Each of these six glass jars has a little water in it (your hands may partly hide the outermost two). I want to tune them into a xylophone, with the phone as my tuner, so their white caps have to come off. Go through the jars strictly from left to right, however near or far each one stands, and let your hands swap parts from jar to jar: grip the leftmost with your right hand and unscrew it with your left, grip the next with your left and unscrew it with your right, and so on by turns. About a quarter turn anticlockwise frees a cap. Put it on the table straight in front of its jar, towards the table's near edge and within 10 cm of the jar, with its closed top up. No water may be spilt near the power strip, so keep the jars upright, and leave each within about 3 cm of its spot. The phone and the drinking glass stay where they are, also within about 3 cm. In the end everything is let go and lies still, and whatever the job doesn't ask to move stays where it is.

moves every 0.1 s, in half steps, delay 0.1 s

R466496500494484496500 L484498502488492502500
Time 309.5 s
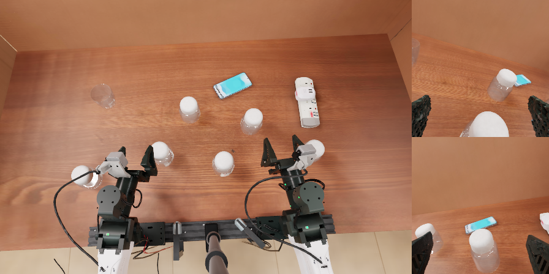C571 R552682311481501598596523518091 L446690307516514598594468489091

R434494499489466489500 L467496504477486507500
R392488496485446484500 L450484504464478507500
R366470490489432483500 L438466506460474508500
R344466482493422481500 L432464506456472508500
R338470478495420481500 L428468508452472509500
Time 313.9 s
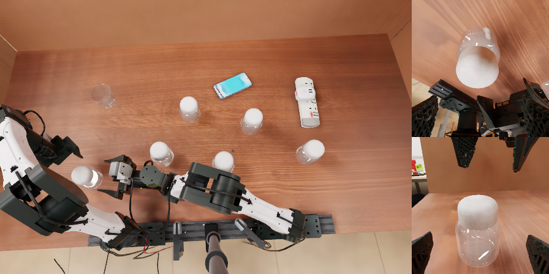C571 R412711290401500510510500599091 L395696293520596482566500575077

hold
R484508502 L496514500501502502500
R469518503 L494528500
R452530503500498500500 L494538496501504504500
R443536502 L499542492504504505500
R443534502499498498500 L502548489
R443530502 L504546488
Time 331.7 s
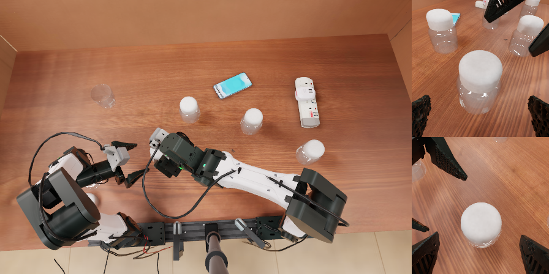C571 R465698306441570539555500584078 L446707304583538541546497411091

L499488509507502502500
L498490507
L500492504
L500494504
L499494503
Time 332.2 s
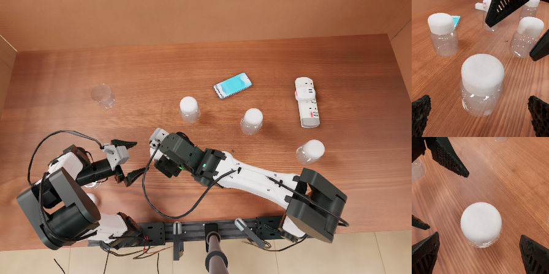C571 R465698306441570539555500584078 L446706305583537541545499411091

L499494503
R504516499499500498500 L520514507499506498500
R506532498498500494500 L538532511497510493500
R501544502498500494500 L558552512493518486500
R498554505498500494500 L567566507486520480500
R488552513 L556560513491522482500
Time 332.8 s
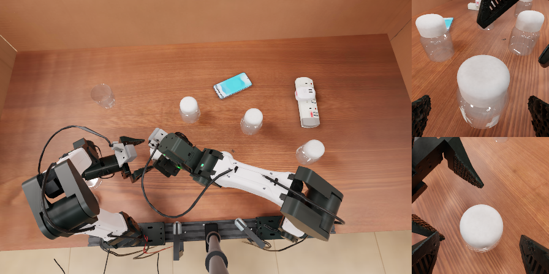C571 R462701307440570539555500584078 L454713309588535533534503406091

R484550519499500498500 L544548515497520486500
R480548520 L528534517500516489500
R479540518 L518524513502512493500
R483534513 L509514507502508495500
R485524512 L504508500
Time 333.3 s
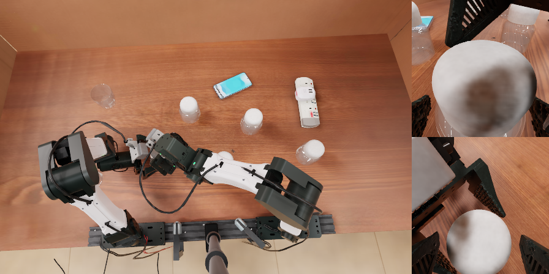C571 R458712311441571539556500583078 L460721311593529522524497403091

R490510508 L501504502504502500500
R495502504502500499500 L501504502504500500500
R497498503 L500504500
R497496503
L501502497
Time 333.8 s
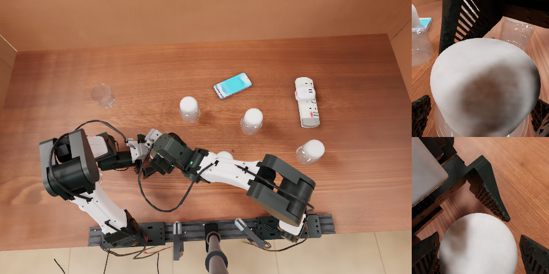C571 R457713311441571539556500583078 L460721311593529522523499403091

hold
L501504497
L501504497
L501504497
L501502497
L501504497
L501504497
L501504497
L501504497
L501504497
L501502497
L501502497
L501504497
L501504497
L501504497
L501504497
L501504497
L501504497
L501504497
L500502496
L500502496
L501502497
L501504497
R500500500500500500470 L501502497500500500472
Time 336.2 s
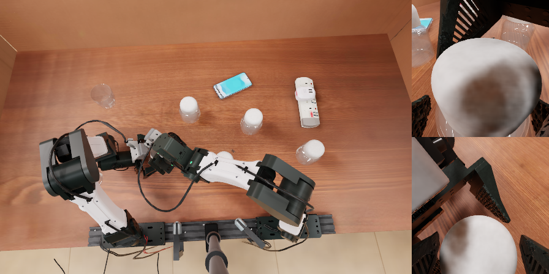C571 R457713312441571539556500583078 L460721311593529522523500403091

R500500500500500500470 L500502496498500501472
R500500500500500500486 L500502496498500501487
R500500500498500501489 L500502496498500501488
R500502500498500501489 L500502496498500501488
R499502498498500501489 L500502496498500501488
R502496495501488502490 L500502496
R506494493501478502490 L500502496
R502498493500456500490 L500502496
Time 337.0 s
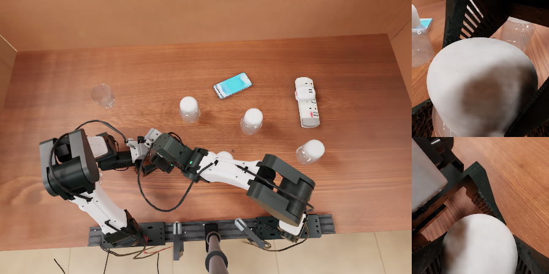C571 R457713312441571539554500584059 L460721311593529522523500403076

R499504492499436498490 L500502496
R496502491499420498490 L501502497
R498502490500414500490
R498502490503412503490 L500504496
R500502487505410507490 L500504496504502505490
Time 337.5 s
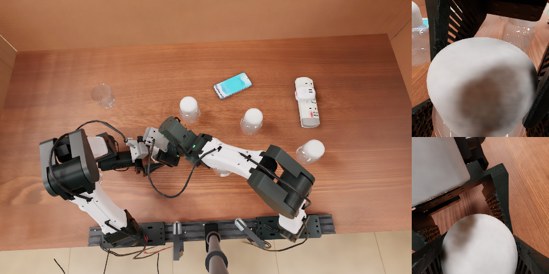C571 R457713312432573509516503599059 L460721312593528523525497403076

R500504487505410509490 L500504496506504504490
R502504489506410511490 L500504496504504505490
R503504490506412511490 L499506496507504506490
R502504493507414512490 L499506496507504506490
R500504494506416515490 L499506498507504506490
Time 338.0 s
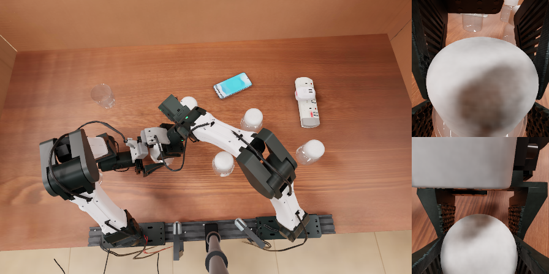C571 R457713310439573470462505592059 L460721311594527523525497403076

R500506496506418515490 L499506498507504506490
R501506497506432517490 L497506499505504507490
R500506500504446518490 L497506499505504507490
R499502503504468516490 L498506501505504507490
R499498503503482514490 L498506501502504506490
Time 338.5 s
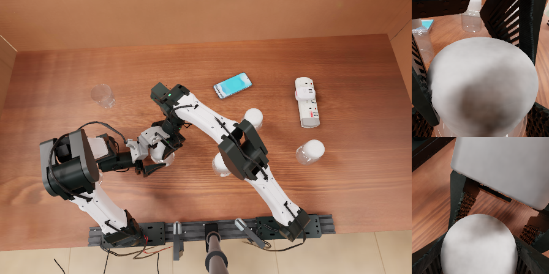C571 R457713309454572448428504569059 L460721311594527523525498403076

R500470504505492513490 L498506501502504506490
R498442505505496513490 L498506501502504506490
R500432506504498511490 L498506501502502506490
R503432507504500509490 L496506501
R515448505500502506490 L498504501
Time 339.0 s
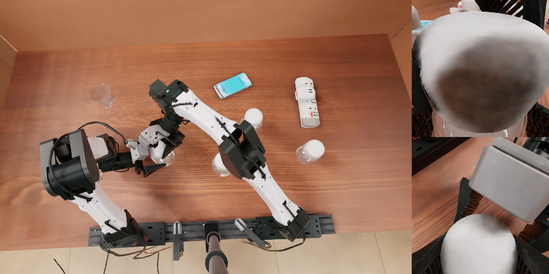C571 R457707309454572447424500565059 L461721311594527523524499403076

R526462505497502503490 L498504501
R534470506499502503490 L498504501
R541472512502504499490 L498504501
R525484510503504501490 L498504501
R508490504500502504490 L498504501
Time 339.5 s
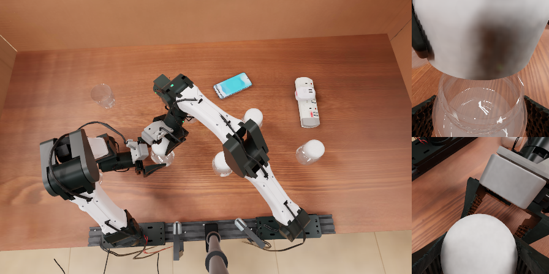C571 R461704311454572448425500566059 L461721311594527523524499403076

R502492499 L498504501
R503492497 L498504501
R503490497 L498504501
R503492497 L498504501
R503492497 L498504501
R503492497 L498504501
R503492497 L498504501
R503492497 L497504499
R503490497 L497504499
R504490499 L498504501
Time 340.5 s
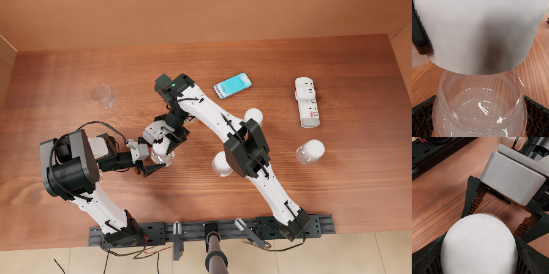C571 R461704310453571447425500566059 L461721311593527523524499403076

R503490501 L498504501
R503490501 L498504501
R503490501 L497504499
R503490501 L497504499
R503490501 L498504501
R502490499 L498504501
R502490499 L497504499
R502490499 L498504501
R502490499 L498504501
R502490499 L498504501
R502490499 L498504501
R502490499 L497504499
R502490499 L497504499
R502490499 L497504499
R502492499 L498504501
R501492502 L497504499
R498492501
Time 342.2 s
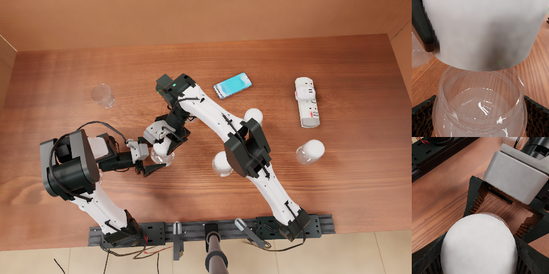C571 R462704310453570446425501566059 L461721311593528523524499403076

R498492501
R498492501
R498488501 L494498502501500502516
R498484501502500499490 L491492505503500501516
R496476495504500499490 L479478508504498505511
R492466490506500498490 L469460514506496504500
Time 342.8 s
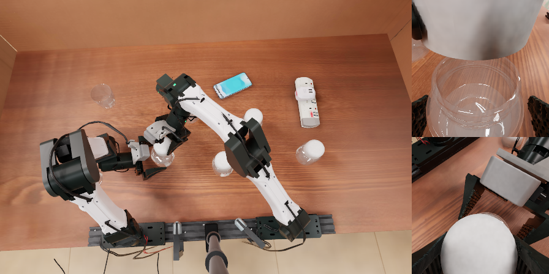C571 R462704310454571446425501566059 L460722309593532519521497402090

R491470476507506489490 L444448510497496514500
R491472465506514481490 L427444504486500526500
R490480427506532466490 L424442520480508533500
R491494401503548452490 L432442536477518534500
R495510389499568447490 L463444567485522527500
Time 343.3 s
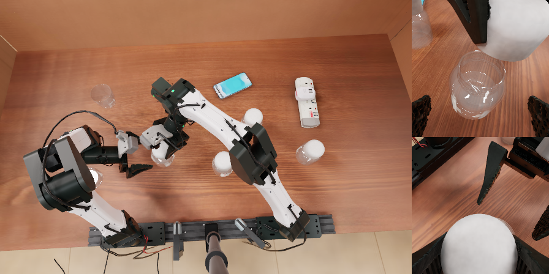C571 R461701301457579455433506574059 L448711310587549508518484403090

R498524398500582449490 L493454588491522516500
R505546423498596456490 L524466593492522507500
R509560445499604462490 L541470592495518504500
R513568467496608472490 L549472591503514501500
R514570480497610480490 L553472589504510499500
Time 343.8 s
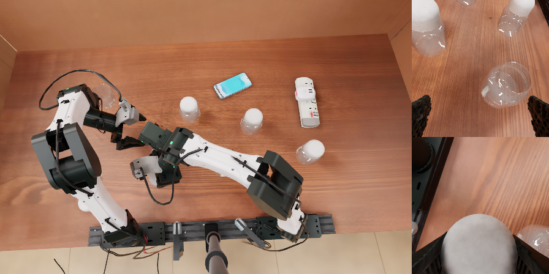C571 R460709284457588480478511597059 L449703329579561492502485401090

R515570490496610491490 L556474586505510496500
R517568494496608500490 L559476583507508495500
R517574506502604506490 L563476581511508494500
R516580520508602510490 L564476579513508495500
R511566534523588515490 L560478569511508494500
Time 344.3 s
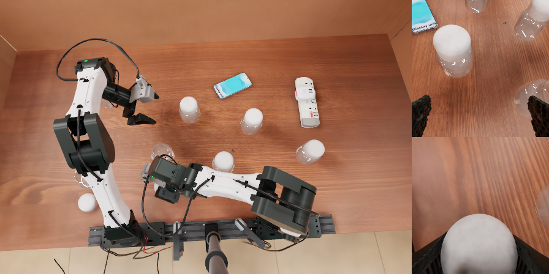C571 R461723282448585511537511592059 L459699346574566491492495400090

R509552546532576516490 L557480560511506494500
R512550544534560511490 L551484549508504493500
R517552540532550505490 L548484542507504491500
R519548529523534498490 L542486531503502490487
R518542519515524494490 L536490523500500489487
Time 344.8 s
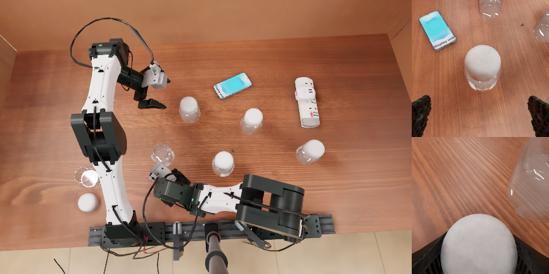C571 R460730289446572543565503576059 L467696357572569493486505401084

R506520515510514498490 L528492511498498488493
R494502513506510500490 L521490505495498487500
R494502507504506500490 L518492502495498487500
R493502505504506499490 L518492504497498486500
R493502505504506499490 L518494502495498487500
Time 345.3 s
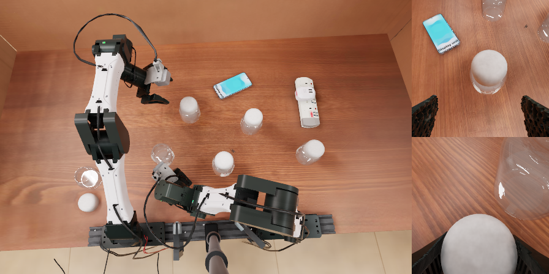C571 R461730291448571547568501573059 L468696358572569494486506401077

R491502505504506500490 L518494502495498487500
R491502505504504500490 L518494502495498487500
R491502505 L518494502495498487500
R491502505 L518494502495498487500
R491502504 L518494502495498487500
R491502504 L518494502497498486500
R491502504 L516494503498500488500
R491502504 L513494501496500491500
R491502504 L511496502497500493500
R490502502 L511496502499500492500
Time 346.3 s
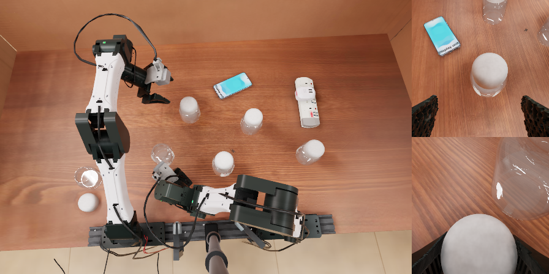C571 R461731291449571549569500573059 L469696358574567493487505401077

R490500502 L511494500499500492500
R489500500 L511494500499500492500
R489500500 L511494500500500494500
R489500500 L511496500500500494500
R489500500 L511496500500500494500
R489500500 L510496498498500494500
R491500499 L510496498498500494500
R496500500 L508494499500500494500
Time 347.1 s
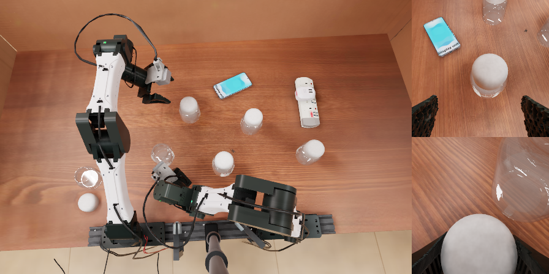C571 R460731291449570549569499572059 L470695358574567493487505401077

L509496501500500494500
L508496499500500494500
L508496499498500494500
L508496499497500493500
R498496501500500500527 L509494501499500492500
R498490501501500502527 L512494504501500491500
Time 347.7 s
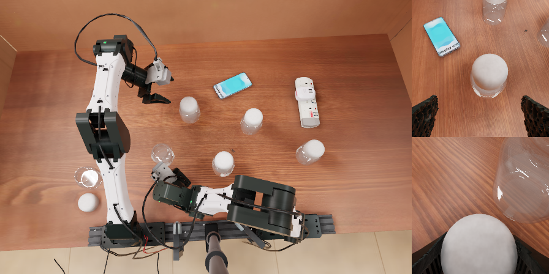C571 R460730291449570550569499572069 L470695358574567493487505401077

R498488501498500501516 L511496502501500491500
R501490497 L511496502499500492500
R502460499495502504500 L512482504505500492500
R505432502491504505500 L512468510514500491500
R515406511471516515500 L510468509514500491500
